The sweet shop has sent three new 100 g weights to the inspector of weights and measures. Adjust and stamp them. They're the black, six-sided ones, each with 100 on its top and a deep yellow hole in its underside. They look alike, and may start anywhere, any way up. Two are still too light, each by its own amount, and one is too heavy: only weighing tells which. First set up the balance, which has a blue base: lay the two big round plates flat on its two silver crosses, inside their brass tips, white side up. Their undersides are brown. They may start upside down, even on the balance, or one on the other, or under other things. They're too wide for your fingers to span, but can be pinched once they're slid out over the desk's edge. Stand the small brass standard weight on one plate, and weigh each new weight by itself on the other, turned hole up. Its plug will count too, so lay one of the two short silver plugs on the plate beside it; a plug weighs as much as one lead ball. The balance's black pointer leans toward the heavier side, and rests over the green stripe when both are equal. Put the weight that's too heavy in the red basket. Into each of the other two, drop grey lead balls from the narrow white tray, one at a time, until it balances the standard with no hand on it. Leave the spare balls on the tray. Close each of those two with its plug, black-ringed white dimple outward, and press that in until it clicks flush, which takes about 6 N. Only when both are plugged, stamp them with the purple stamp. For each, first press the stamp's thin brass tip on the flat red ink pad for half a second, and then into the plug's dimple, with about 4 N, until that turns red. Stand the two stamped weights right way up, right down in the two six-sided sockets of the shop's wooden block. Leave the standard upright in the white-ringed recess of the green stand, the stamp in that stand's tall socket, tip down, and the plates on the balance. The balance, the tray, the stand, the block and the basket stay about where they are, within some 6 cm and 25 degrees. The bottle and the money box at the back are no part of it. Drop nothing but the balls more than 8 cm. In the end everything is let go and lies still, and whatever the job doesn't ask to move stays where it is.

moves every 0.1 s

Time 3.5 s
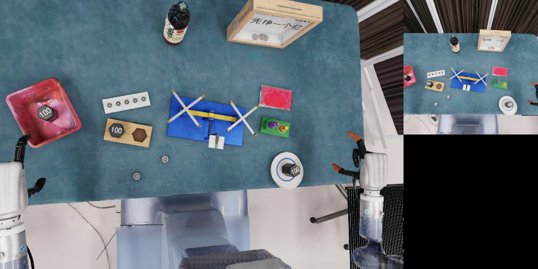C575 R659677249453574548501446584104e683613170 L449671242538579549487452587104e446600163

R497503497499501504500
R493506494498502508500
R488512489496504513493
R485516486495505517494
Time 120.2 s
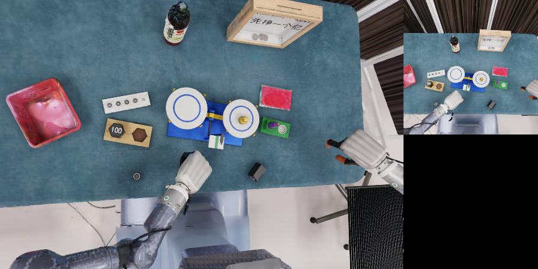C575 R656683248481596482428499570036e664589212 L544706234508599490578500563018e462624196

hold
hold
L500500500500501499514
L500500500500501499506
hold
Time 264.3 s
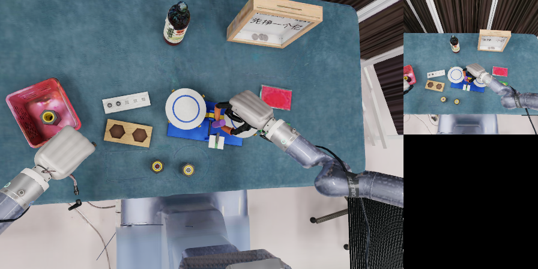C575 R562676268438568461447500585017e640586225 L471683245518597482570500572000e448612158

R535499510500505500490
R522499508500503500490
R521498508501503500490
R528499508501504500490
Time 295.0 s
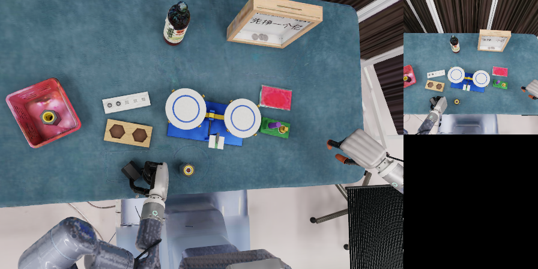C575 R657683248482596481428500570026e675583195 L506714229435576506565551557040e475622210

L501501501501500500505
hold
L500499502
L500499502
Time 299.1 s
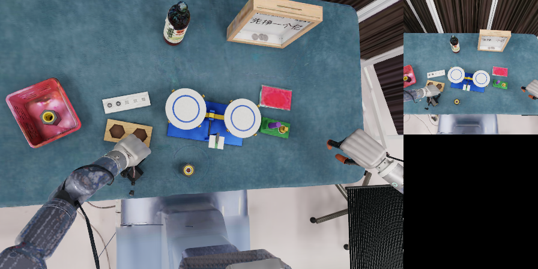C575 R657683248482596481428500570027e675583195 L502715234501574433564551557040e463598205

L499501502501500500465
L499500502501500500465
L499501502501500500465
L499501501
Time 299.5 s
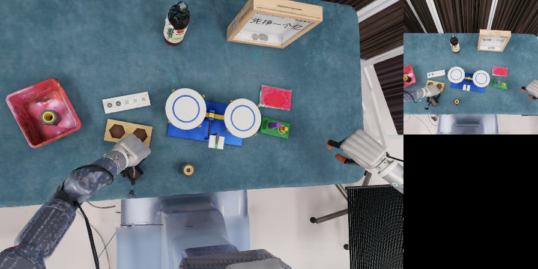C575 R657683248482596481428500570027e675583195 L502715234502575433565550558040e462598205

hold
L499501501
L498501501
L499501501
L499501501
L499500501
L499500502
L500495503
L502489505502500501490
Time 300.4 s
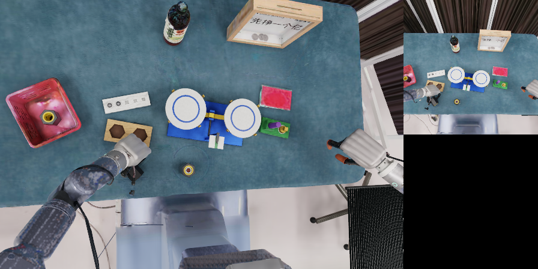C575 R657683248482596481428500570027e675583195 L502713234501575434565550558040e462597204

L502485508507502501490
L503484510511504501490
L502488512515504501490
L501491512517505501490
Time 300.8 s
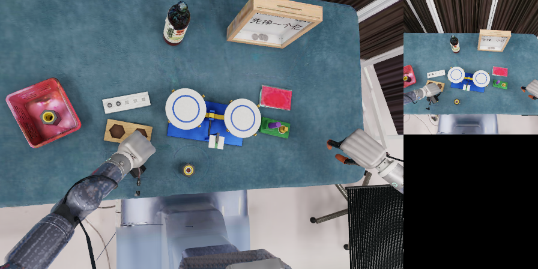C575 R657683248482596481428500570027e675583195 L503708238496585448568541561040e458596198

L500493511517505501490
L501493512518505501490
L502494512518505501490
L502494511517504501490
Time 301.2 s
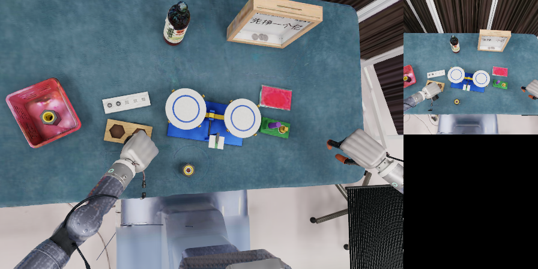C575 R657683248482596481428500570027e675583195 L504706243489595472572527564040e451604185

L502493511517504500490
L502493511517505500490
L502494511517505501490
L503494511517506501490
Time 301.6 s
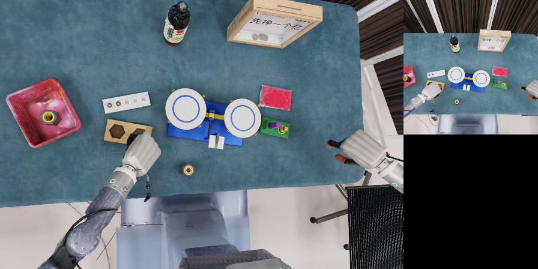C575 R657683248482596481428500570027e675583195 L505703247485599498578513562040e451619169

L502495511517506500490
L500496511517505500490
L501496510517504500490
L502497510517504500490
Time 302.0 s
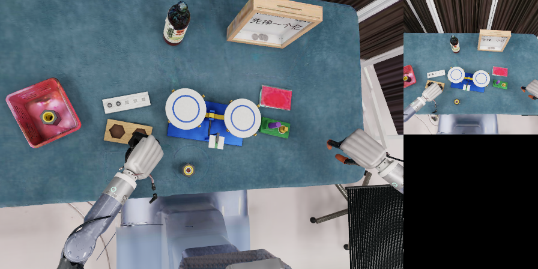C575 R657683248482596481428500570027e675583195 L506701252483595526583499556040e462638151

L501498510516504500490e546541475
L502499510516505499490
L502500510517506500490
L503499509515505499490
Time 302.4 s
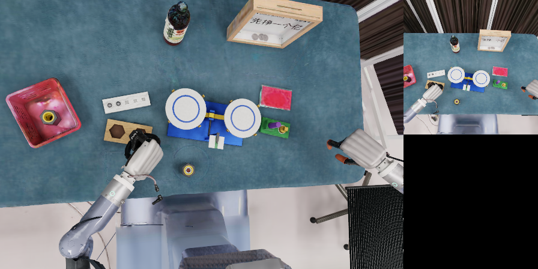C575 R657683248482596481428500570027e675583195 L506701257484585550588490547040e477651147

L502499506509502498490e505505507
L502500505507502498490e499502509
L501503505508503500490
L502502506508503500490
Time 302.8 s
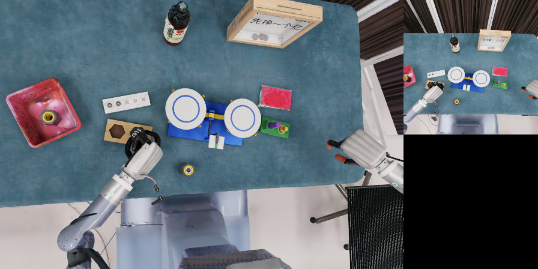C575 R657683248482596481428500570027e675583195 L507702259485578561590484541040e480653151

L502503504505502499490
L501505503504501499490
L500504502e494498509
Le491496505
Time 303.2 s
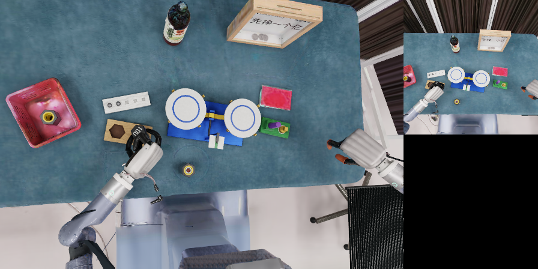C575 R657683248482596481428500570027e675583195 L507703260487575565590482539040e480654154

hold
hold
hold
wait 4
L500503500
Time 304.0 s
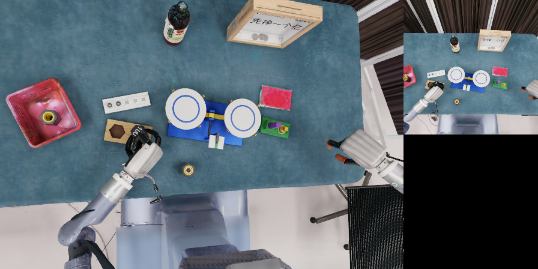C575 R657683248482596481428500570027e675583195 L507704260487575565590482539040e479654155

L500505500
L500506500500501500490
L500505500e494498509
L500505500e494497508
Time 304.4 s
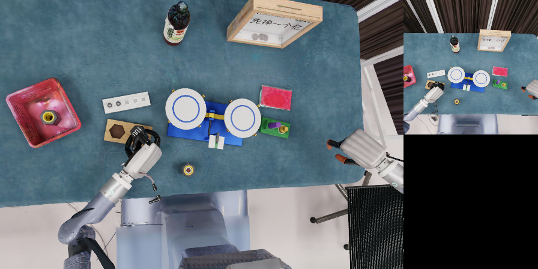C575 R657683248482596481428500570027e675583195 L507706260487575565591482539040e478654157

L498504502
L496502504
L497500503502501501490
L497500502503501503490
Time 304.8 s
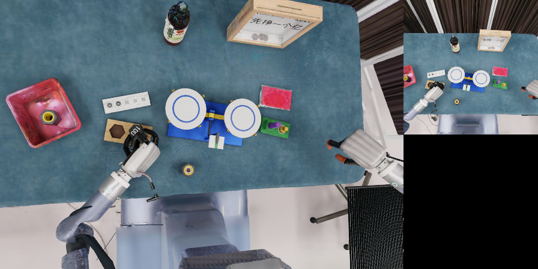C575 R657683248482596481428500570027e675583195 L506708261486574566591483538040e477653159

L500500501504500505490
L501500499506500506490
L502501498506500506490e500500498
L502502498506499507490e499499498
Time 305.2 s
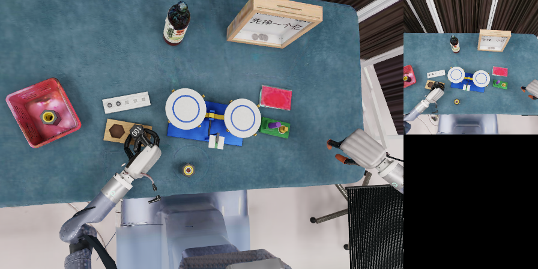C575 R657683248482596481428500570027e675583195 L506707261479566572593489536040e478654159

L502503498505499506490
L502502498505500506490
L502502498505500506490
L502502498505500506490
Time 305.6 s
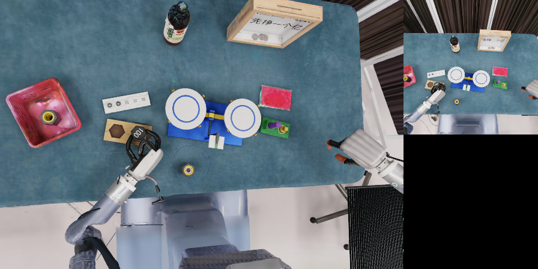C575 R657683248482596481428500570027e675583195 L507708260473558577593496535040e480654158

L502502498506500506490
L502501498506500506490
L502502498503499503490e498499501
L501504499e495498503
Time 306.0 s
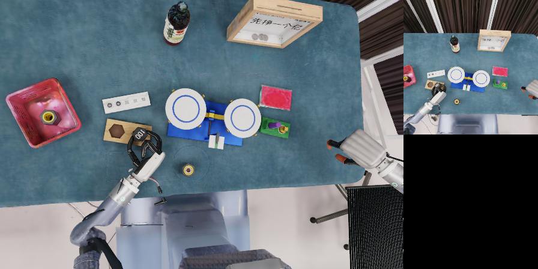C575 R657683248482596481428500570027e675583195 L508709259469550580593501536040e481655158

L500504499
hold
hold
hold
L501499500500501500514
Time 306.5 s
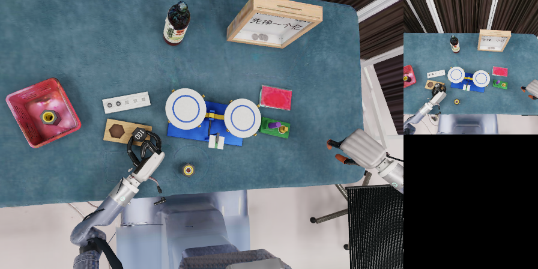C575 R657683248482596481428500570027e675583195 L507710259468551580593501536040e480655159

L501499500500501500505
hold
hold
hold
hold
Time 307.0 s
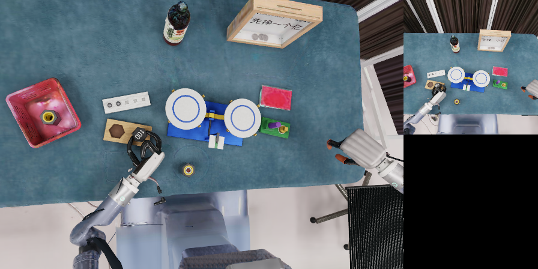C575 R657683248482596481428500570027e675583195 L507710259469551580593501536040e480655159

L500500499500500500513
L500499499500500500513
L499500499500500500508
L498502499
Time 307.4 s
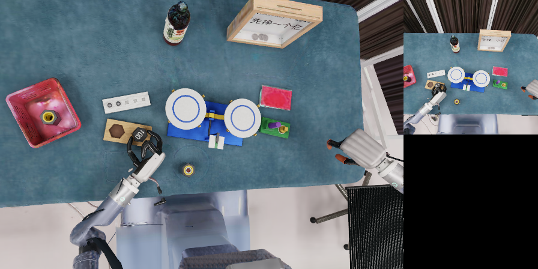C575 R657683248482596481428500570027e675583195 L508709259469551581594500535047e480655159

L499502499
L500500500
hold
L501492496
L503485493
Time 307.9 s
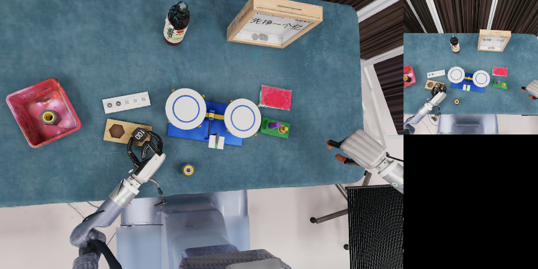C575 R657683248482596481428500570027e675583195 L508707258469551581594500535047e479654156

L512482483501502501500
L521481475502504501500
L527488474502505500500
L527496478502505501500e498496488
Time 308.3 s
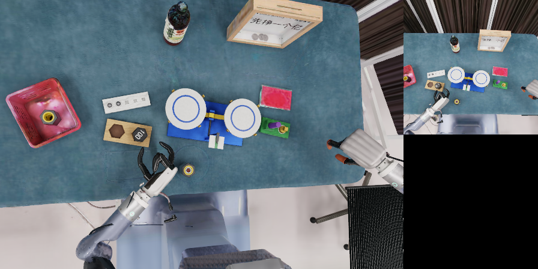C575 R657683248482596481428500570027e675583195 L518701250474547584595500530047e479652146

L528498479502505501500e499497493
L517499487500503499500
L517501488501504499500
L525501484502505500500
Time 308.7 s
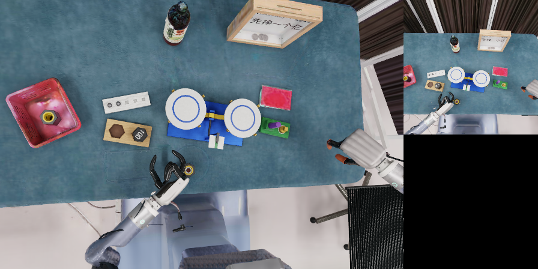C575 R657683248482596481428500570027e675583195 L527700244479545587597500524047e479651144

L532501480502506500500
L520500488502504500500
L517502488502504500500e499500503
L518504485502505500500e498501504
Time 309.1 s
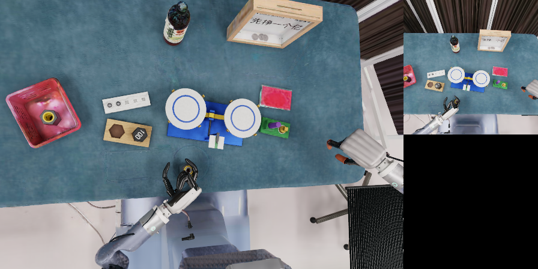C575 R657683248482596481428500570027e675583195 L536701238484541590599500517047e481652144

L519505484501506499500
L514504488501504500500
L512503491501503500500
L508504492501502500500
